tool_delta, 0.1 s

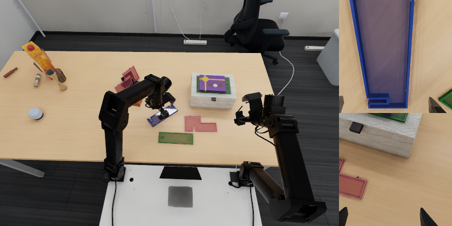R 328 714 420, -15 76 63, 98 1 22, 67. L -79 852 508, -1 100 -2, 59 -1 -81, 79. Camera 905, -1 86 51, 100 2 0

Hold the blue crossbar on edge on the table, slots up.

R500500500500500500501 L504498519501501500501
